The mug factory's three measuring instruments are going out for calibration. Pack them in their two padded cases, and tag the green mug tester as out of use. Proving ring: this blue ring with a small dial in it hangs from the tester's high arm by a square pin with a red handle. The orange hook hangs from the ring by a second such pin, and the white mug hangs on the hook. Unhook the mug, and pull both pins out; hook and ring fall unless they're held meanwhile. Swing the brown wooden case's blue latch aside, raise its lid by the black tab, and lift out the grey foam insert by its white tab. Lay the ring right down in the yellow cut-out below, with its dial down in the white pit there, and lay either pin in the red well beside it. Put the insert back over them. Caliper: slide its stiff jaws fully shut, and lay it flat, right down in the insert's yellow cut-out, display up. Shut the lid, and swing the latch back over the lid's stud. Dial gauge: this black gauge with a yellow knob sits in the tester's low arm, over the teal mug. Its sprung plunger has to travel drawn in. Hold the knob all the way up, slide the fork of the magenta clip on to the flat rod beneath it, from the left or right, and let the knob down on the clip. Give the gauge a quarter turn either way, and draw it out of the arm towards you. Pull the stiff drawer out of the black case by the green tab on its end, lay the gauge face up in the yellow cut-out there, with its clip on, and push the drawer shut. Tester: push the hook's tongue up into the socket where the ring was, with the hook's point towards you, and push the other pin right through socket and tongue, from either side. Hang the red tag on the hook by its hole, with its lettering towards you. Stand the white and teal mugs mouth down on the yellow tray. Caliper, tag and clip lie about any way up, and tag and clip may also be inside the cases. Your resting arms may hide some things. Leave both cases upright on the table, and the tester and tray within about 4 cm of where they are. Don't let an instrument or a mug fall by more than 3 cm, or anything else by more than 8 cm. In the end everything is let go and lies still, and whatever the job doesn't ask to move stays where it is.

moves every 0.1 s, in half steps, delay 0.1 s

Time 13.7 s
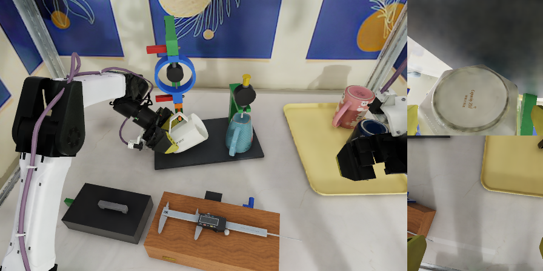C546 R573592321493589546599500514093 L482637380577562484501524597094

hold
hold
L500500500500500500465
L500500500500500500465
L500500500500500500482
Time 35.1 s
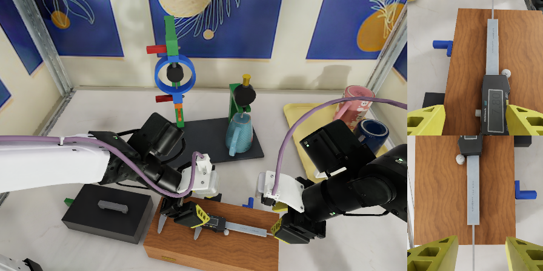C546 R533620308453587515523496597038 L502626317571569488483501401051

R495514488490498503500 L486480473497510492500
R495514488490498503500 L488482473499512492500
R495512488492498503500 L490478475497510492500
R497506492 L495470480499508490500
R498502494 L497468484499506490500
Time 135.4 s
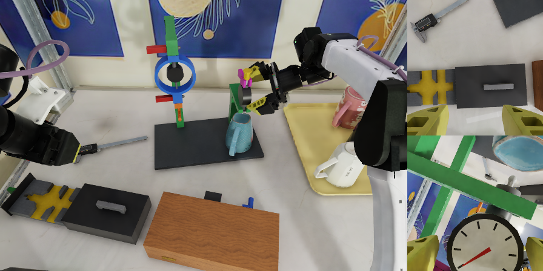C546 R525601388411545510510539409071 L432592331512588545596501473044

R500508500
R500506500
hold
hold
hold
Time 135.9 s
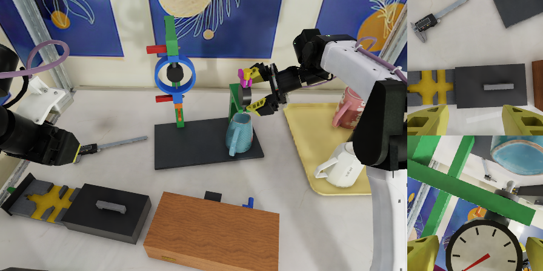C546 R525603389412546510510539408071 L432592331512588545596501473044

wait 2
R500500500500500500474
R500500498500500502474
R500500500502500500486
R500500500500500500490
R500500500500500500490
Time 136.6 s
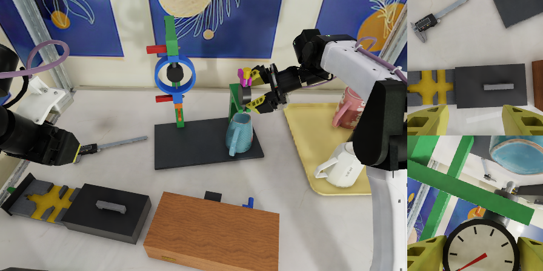C546 R525603388411546509510538408056 L432592331512588545596501473044

R500500498500500500490
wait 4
R501500490502500500490
R503500480
R506500471
R506500468
R506500468
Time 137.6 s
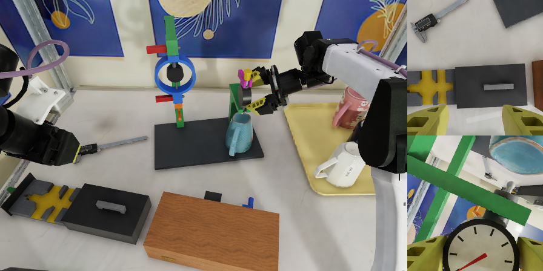C546 R525603387411544511510542410056 L432592331512588545596501473044

R506500466492502497490
R506500468492502497490
R506500468492502497490
R506500468490502497490
R504500474490502497490
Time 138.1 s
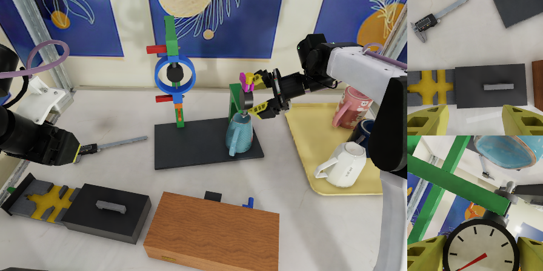C546 R526603383411544511510543410056 L432592331512588545596501473044

R505500480490502497490
R505500482492502497490
R503500482492502497490
R503500484490502497490
R503500484490502497490
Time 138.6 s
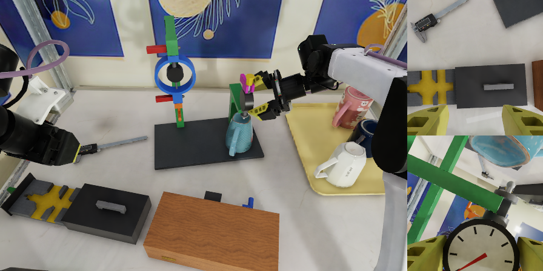C546 R526603382411544511510543410056 L432592331512588545596501473044

R503500484490502497490
R503500486490502497490
R503500490494500498490
R500496498
R499484508508500503490
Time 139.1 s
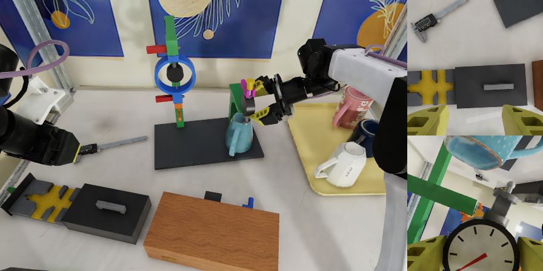C546 R526605379412547508510535407056 L432592331512588545596501473044

R497482510510500503490
R497482512510498503490
R497484510510498503490
R497484510510498503490
R497484510508498503490
R497484508508498503490
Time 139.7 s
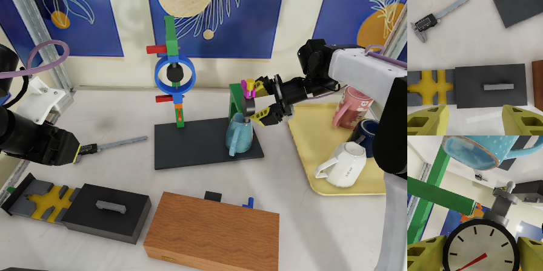C546 R527605379412547508510535407056 L432592331512588545596501473044

R498488506506500504490
R498494502
hold
hold
R500500496
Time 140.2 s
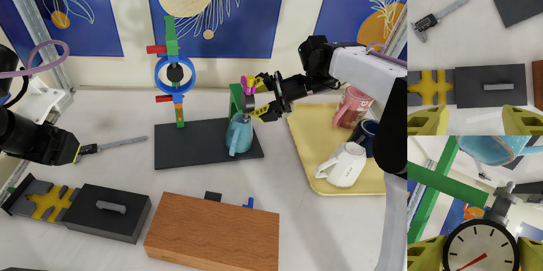C546 R526603380412546510510539408056 L432592331512588545596501473044

R500502496
R500502496
R500502496
R502502496
hold
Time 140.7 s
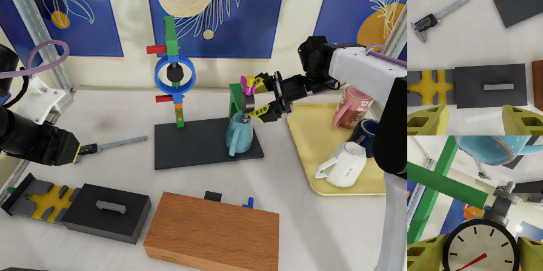C546 R526603380411545510510538408056 L432592331512588545596501473044

hold
hold
hold
hold
hold
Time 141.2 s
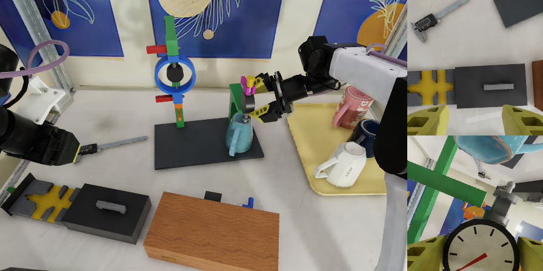C546 R526603380411545510510538408056 L432592331512588545596501473044

hold
R500506470504496494490
R498508440505494488490
R498506438507494485490
R490508445518490475490
R482518451525486464490
R480536447527484454490
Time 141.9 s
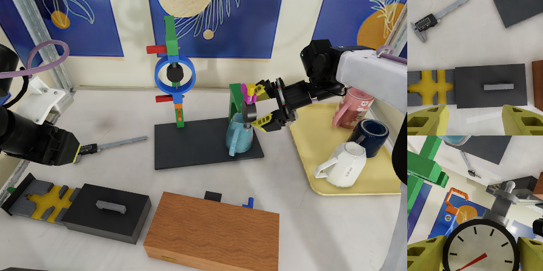C546 R525602369414550508515539409056 L432592331512588545596501473044

R482542447528482448490
R488542451530484446490
R493542452530484444490
R495542452530484442490
R497542454530484442490
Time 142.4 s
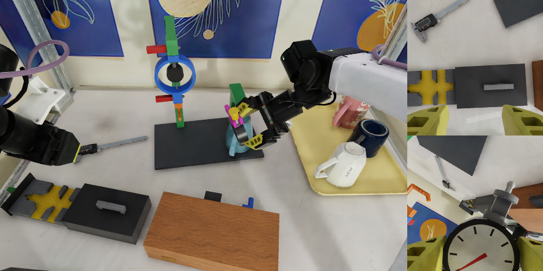C546 R518605355428569506537546419056 L432592331512588545596501473044

R499544456530486442490
R503544456530488442490
R503542460532488440490
R503538464532488440490
R506534466534488439490
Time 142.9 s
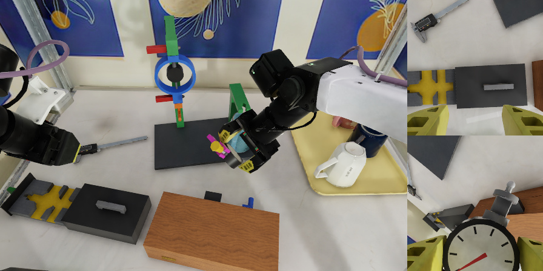C546 R513610341449585510560544433056 L432592331512588545596501473044

R510536465534490439490
R513534463534492439490
R515532465534492439490
R518530467534494437490
R518528469536496437490
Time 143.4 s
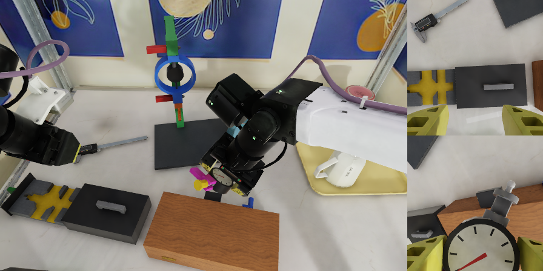C546 R506614328471594519580535451056 L432592331512588545596501473044

R520528468536496437490
R520530468535496435490
R520532474535498435490
R521532482536498437490
R520518497534500447490
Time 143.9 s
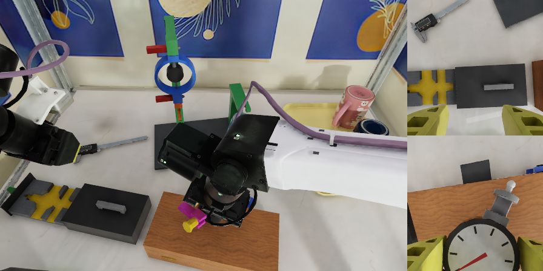C546 R503618315493595531592518465056 L432592331512588545596501473044

R521512513531502460490
R522512522528504468490
R522516526524504472490
R522520522522502472490
R520524521520500472490
